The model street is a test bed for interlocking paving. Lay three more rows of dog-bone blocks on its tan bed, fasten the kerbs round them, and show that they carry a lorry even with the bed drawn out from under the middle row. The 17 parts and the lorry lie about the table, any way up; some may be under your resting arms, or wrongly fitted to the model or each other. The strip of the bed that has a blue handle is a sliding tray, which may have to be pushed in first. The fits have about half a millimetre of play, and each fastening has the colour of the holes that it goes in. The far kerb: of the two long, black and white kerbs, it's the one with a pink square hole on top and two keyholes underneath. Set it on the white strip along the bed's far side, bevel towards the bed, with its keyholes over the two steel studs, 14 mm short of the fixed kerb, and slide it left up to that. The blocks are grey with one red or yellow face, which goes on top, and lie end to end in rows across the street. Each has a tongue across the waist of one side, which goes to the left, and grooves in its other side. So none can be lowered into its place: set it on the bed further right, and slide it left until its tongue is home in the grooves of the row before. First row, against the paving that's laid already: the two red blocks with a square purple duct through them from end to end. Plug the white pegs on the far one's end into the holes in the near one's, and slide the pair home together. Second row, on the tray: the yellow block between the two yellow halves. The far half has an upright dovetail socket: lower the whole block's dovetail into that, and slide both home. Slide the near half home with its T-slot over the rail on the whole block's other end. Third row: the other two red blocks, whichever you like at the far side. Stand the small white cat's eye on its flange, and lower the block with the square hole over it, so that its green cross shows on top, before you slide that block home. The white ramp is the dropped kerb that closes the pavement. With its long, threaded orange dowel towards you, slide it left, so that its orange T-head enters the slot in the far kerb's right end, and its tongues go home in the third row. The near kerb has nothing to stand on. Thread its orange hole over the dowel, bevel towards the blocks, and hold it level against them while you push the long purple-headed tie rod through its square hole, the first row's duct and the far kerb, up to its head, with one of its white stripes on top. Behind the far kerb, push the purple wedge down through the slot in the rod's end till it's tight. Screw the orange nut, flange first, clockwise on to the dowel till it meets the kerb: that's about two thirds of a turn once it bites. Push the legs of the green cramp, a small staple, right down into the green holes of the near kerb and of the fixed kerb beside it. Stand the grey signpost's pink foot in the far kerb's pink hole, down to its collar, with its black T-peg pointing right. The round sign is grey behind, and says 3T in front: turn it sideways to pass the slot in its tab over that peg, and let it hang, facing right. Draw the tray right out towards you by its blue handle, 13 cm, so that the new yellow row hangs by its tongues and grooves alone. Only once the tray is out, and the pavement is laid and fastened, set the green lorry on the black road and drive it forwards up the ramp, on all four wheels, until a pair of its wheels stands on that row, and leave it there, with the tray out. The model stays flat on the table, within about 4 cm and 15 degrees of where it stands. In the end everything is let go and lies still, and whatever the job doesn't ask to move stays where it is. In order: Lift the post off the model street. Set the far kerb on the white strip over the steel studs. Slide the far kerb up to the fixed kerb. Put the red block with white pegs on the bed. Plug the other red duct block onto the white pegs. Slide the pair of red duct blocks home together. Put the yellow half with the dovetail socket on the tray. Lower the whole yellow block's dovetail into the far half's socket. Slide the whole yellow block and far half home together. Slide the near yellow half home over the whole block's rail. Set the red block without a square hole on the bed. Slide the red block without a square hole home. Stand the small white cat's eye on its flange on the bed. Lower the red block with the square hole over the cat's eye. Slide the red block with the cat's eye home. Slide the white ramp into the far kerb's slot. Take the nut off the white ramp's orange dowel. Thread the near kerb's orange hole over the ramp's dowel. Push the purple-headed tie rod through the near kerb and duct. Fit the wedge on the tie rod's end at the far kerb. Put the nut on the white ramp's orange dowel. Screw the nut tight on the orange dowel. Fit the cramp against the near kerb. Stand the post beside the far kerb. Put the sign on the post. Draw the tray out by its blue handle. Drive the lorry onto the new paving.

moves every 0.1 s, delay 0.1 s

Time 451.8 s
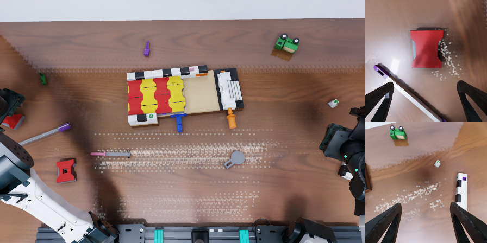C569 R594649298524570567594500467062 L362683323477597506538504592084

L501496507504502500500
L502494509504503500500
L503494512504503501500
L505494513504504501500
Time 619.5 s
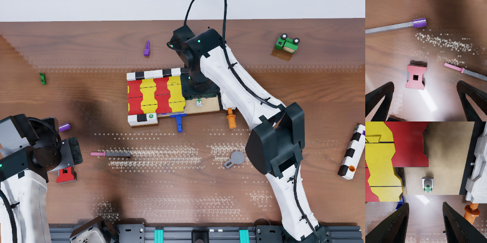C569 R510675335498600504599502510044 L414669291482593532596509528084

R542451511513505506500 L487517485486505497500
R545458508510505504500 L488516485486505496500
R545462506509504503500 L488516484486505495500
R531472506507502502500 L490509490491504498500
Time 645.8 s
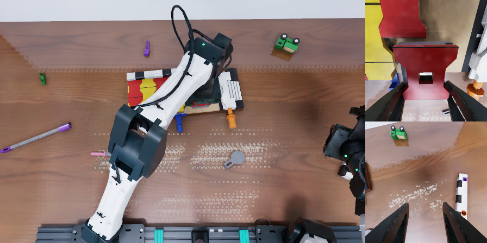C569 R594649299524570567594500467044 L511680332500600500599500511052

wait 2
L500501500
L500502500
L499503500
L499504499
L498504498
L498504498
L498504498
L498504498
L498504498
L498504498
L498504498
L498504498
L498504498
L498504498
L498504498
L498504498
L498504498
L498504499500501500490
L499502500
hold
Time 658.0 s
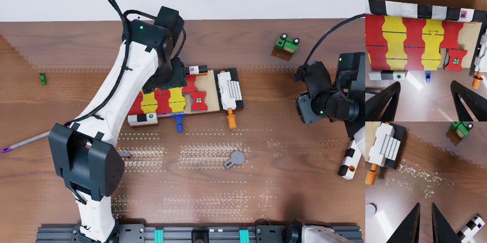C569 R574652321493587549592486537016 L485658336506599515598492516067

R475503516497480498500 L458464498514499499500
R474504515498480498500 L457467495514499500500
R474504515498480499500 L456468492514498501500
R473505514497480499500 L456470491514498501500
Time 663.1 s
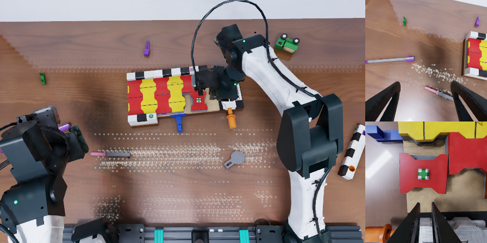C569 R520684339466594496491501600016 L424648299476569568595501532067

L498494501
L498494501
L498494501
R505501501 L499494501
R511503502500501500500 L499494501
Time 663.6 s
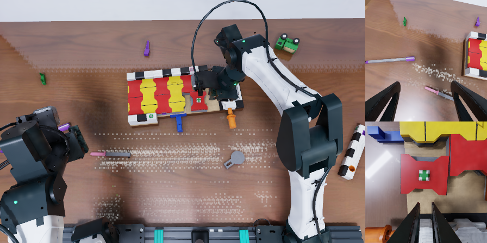C569 R520684339466594496490501599016 L424648299476569568595501533067

R511503502 L499494501
R507506499 L499494501
R503509497 L499494501
R500511496 L499494501
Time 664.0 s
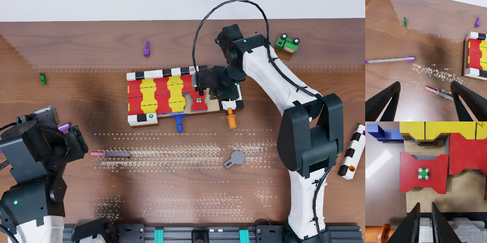C569 R520684340465594497489499599016 L424648299476569568595501533067

R501512494497501499500 L499494501
R501512493497501499500 L499495501
R499514493497501499500 L500496501
R497516492497501499500 L500498501
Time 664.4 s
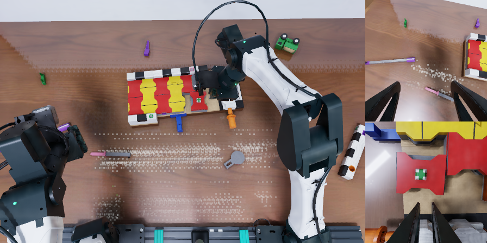C569 R520685340465594498489498599016 L424647299476569569594501533067

R497516491496502499500
R499514491496502498500 L500498501
R502512492496502498500 L500498501
R503510493497502499500 L500498501
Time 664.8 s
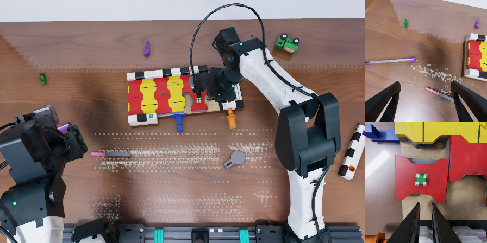C569 R518686340465594497488498599016 L424647299476569569594501533067

R503510493497502499500
R503510493497502499500
R503508493497502499500
R503508493497502499500
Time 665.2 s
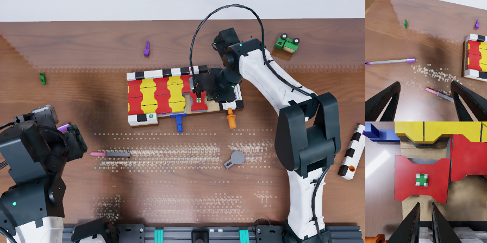C569 R518687340465594497488498599016 L424646299476568569594501533067

R503508493497502499500
R503508493497502499500
R503508494497502499500
R503507494497502499500
R502505495498502499500
R502505496498502499500
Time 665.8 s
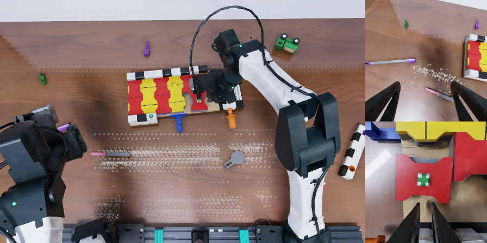C569 R518688339465594497488499599016 L424646299475568569594501533067

R502505496498502499500
R502504496498502499500
R502504496498502499500
R502504496
R502504496
R502504496
R502503497
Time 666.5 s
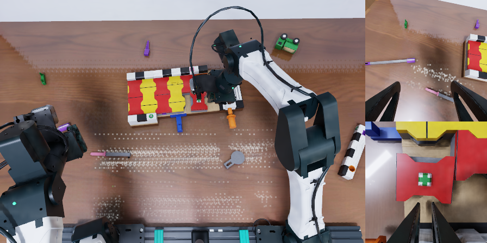C569 R519688339465594496489500599016 L424646300475568569594501533067

R501502499
hold
hold
R497500500
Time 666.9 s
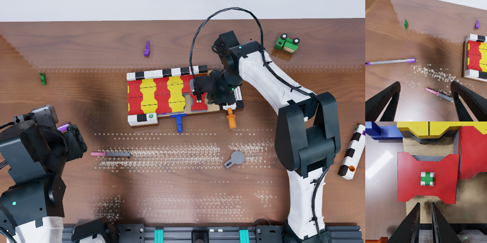C569 R519689338466594495490502599016 L424646300475568569594501533067

R494500500
R491500500
R489500501
R489500502
R489499504
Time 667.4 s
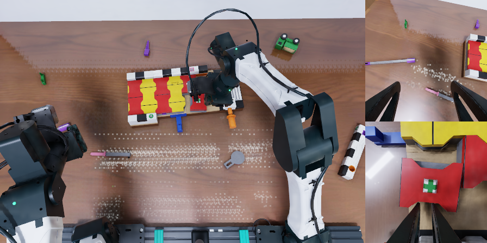C569 R516689337466594494490503599016 L424646300475568569594501533067

R488497506
R487496508
R491495508503500500500
R491495508
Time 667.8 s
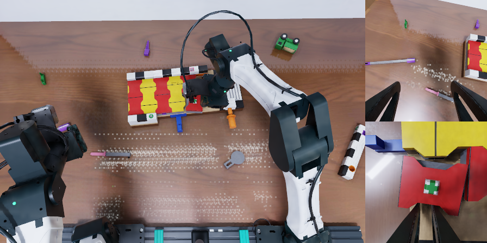C569 R513690336466594493490504599016 L424646300475568569594501533067

R491495508
R491495508
R491495508
R489495507
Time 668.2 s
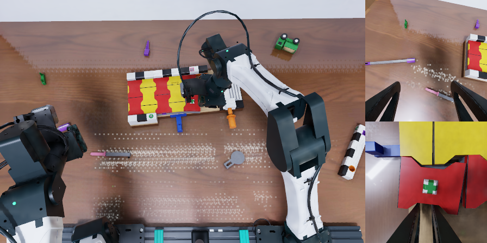C569 R512690336466594494490503599016 L424646300475568569594501533067

R489495505
R491495504
R492496503
R491495503
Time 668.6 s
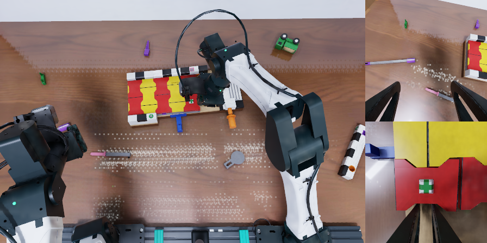C569 R511690337467594495491502600016 L424646300475568569594501533067

R492495503
R492495503
R491496503
R491495503
R491495503
R492495503
R492495503
R492496503
R492495503
R492495503
R492495503
R492495503
R492495503
R492495503
R492495503
R492496502
R493496500
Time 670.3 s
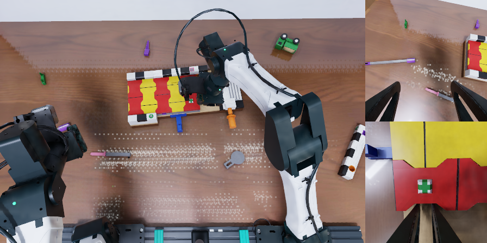C569 R511690338468595495491502600016 L424646300475568569594501533067

R493496500
R493497500
R493496500
R493497500
R493497500
R498496501
R501496501
R504496502
R505496502
R508495502
R510495502
R513495503
R513495502
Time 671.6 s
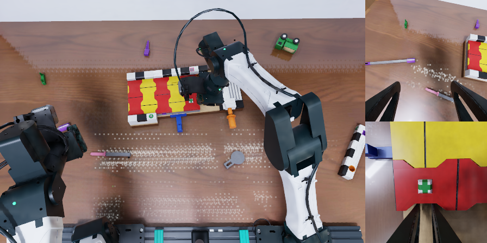C569 R511690338468595495490502600016 L424646300475568569594501533067

R512495502
R512496502
R512496502
R512496502
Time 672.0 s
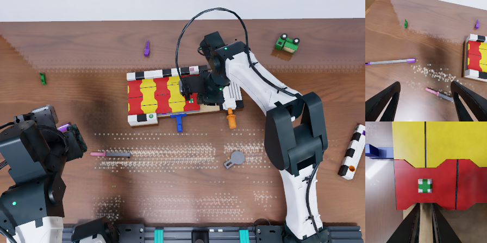C569 R511690338466594495489502599016 L424646300475568569594501533067

R512496502
R512496502
R512496502
R511496501
R509496500
R508496499
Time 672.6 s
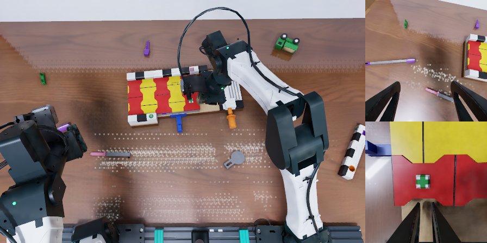C569 R512690339466594495489502599016 L424646300475568569594501533067

R508496499
R508496499
R508496499
R508496499
R508496499
R508496499
R508496499
R508496499
R510495499
R511493500
R507492501
R505491501
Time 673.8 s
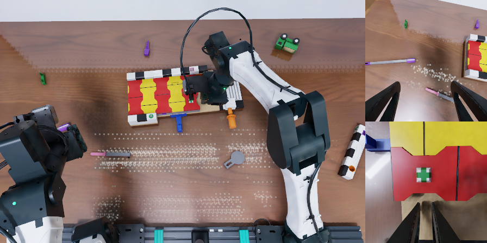C569 R514690339466594494490503599016 L424646300475568569594501533067

R503491500
R503491500
R503491500
R503491500
R503491500
R502492501
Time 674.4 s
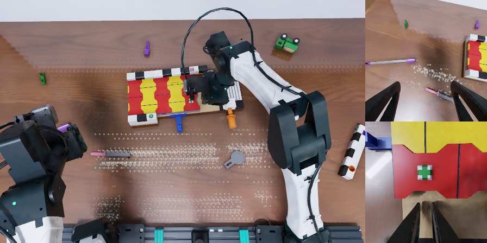C569 R514690338466594494489502599016 L424646300475568569594501533067

R502494502
R501498501
hold
hold
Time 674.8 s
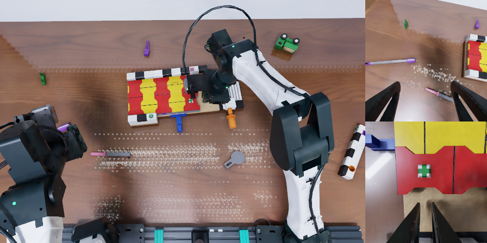C569 R515688339466594495490501599016 L424646300475568569594501533067

hold
R501483500
R501465500
R500453509503505500500
R498448518506509501500
R502464519504517498540
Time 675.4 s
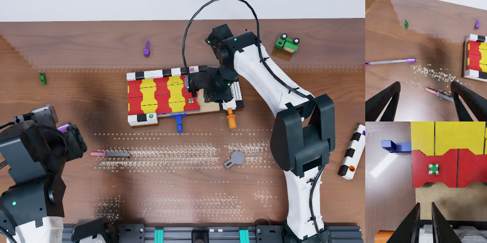C569 R516680336467594491490506599016 L424646300475568569594501533067

R506482519502523496540
R509496518500527494536
R511499517499529494517
R511499519499531494508
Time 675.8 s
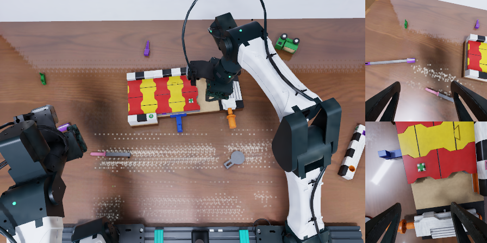C569 R517674339469595497509506599067 L424646300475568569594501533067

R510499519500531495500
R510498521501531495500
R510499520501531496500
R511498520501532496500
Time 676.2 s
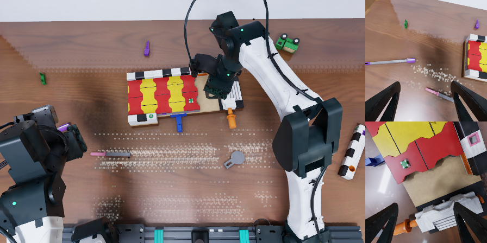C569 R520675342474597502536507593071 L424646300475568569594501533068

R511498521502532496500
R511498521502532496500
R511498521503532497500
R511498522504532497500
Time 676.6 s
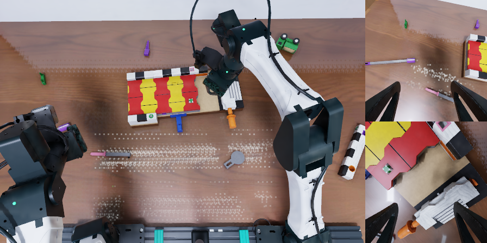C569 R523675345480598508561507579071 L424646300475568569594501533068

R512499521503532497500
R512499519503532497500
R512498520504532498500
R512499521505532499500
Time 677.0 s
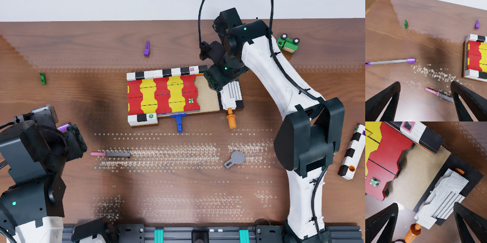C569 R526675348484598513580505559071 L424646300475568569594501533068

R512499521505532499500
R513499519505532499500
R512499517505530499500
R510499516504524499500
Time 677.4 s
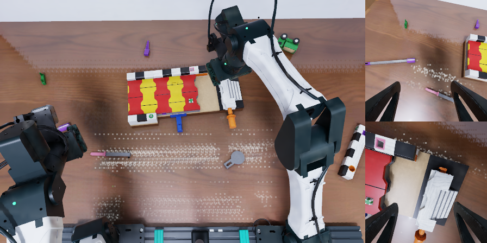C569 R529675352489597520594503535071 L424646300475568569594501533068

R509503512503519498500
R507505512503515498500
R506508512504512498500
R505510511503511499500
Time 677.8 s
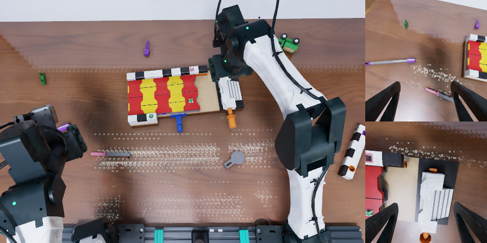C569 R530674354492597523598503520071 L424646300475568569594501533068

R506512507501508498500
R506511504500506498500
R505510505501505497500
R505509504500504497500
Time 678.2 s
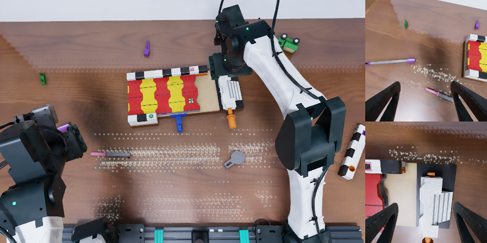C569 R530675355493597525599504515071 L424646300475568569594501533068

R504508504501504497500
R504508504501503497500
R504508504500503497500
R503506504501503498500
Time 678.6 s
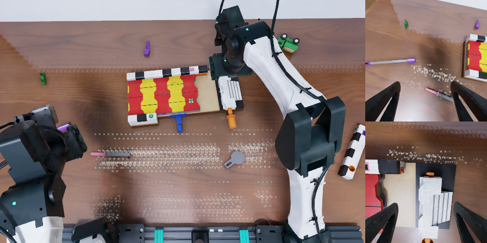C569 R531676355493597525599503514071 L424646300475568569594501533068

R503506505501503498500
R503506504501503498500
R503506504501503498500
R503506504501503498500
R503506504501503498500
R503506504501503498500
R503506503500503498500
R503505503500503498500
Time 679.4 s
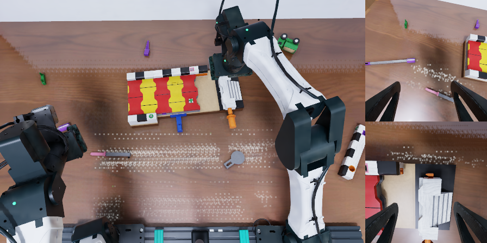C569 R531676355494597525599503514071 L424646300475568569594501533068

R503505503500502498500
R503505503500502498500
R503505503
R503505503
R503505503
R503505503
R503505503
R503505503
R503515505500503498500
R504523507500503498500
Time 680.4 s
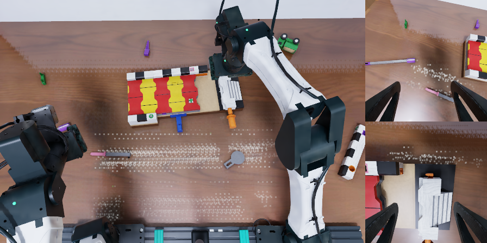C569 R531676356494596526599503513071 L424646300475568569594501533068

R504527506499503498500
R505531503497503497500
R504532503497502497500
R504533502496502497500
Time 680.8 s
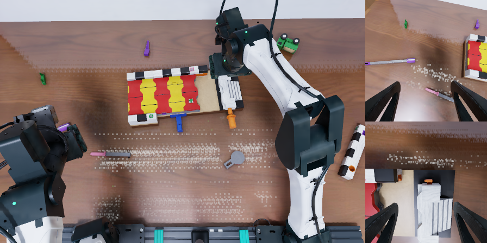C569 R531678358494596529599503512071 L424646300475568569594501533068

R504531500496502497500
R503529501496502498500
R503528501496502498500
R503528502496501498500
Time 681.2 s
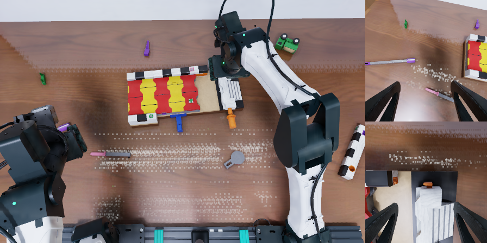C569 R531682358494596528599502511071 L424646300475568569594501533068

R503528502497501498500
R502524501497501498500
R503521499497501498500
R503520498496501498500
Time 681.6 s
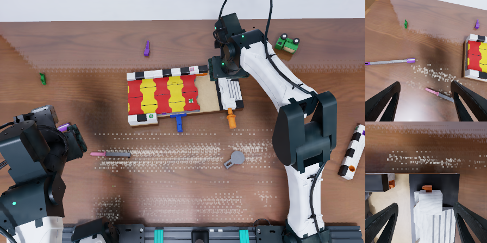C569 R531684359494596528599503511071 L424646300475568569594501533068

R503520498496501498500
R503520499497501498500
R503520499497501498500
R503520498496501498500
R503519498496501498500
R503519499497501498500
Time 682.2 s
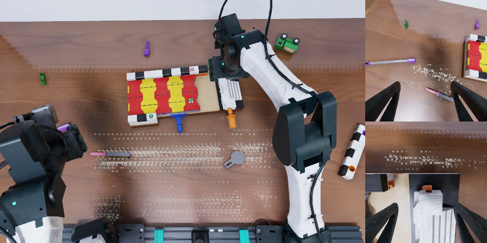C569 R531684359494596528599503511071 L424646300475568569594501533068

R503519499497501498500
R503519498497501498500
R503519499497501498500
R502518499497501498500
R502517499497501498500
R502517499497501498500
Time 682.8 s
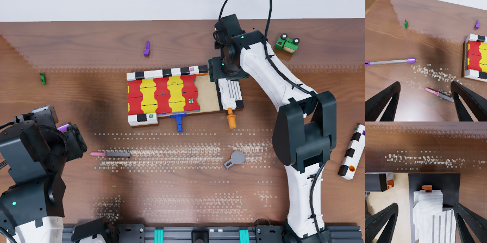C569 R531685359495596528599502511071 L424646300475568569594501533068

R502517499497501498500
R502517499497501498500
R502517499497501498500
R502515500497501498500
R501509500
R501502501
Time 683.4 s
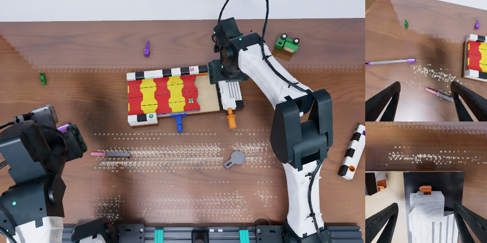C569 R532689358496597525599501510071 L424646300475568569594501533068

R500497502
R500497502
R500497502
R500497502
R500497502
R499497502
R500497502
R500497502
R499497502
R499497502
R499497502
R500497502
R499497502
R499497502
R499497502
R499497502
R499497502
R499497502
R499497502
R499498502
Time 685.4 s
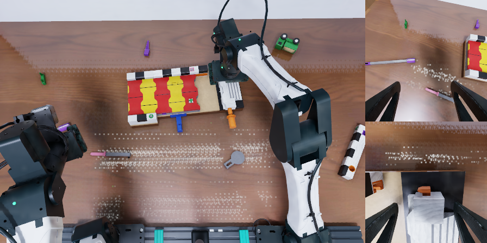C569 R532690359497597525599501510071 L424646300475568569594501533068

R499498502
R499498501501500500460
R500499501501500500460
R500499500500500500460
R500500500500500500461
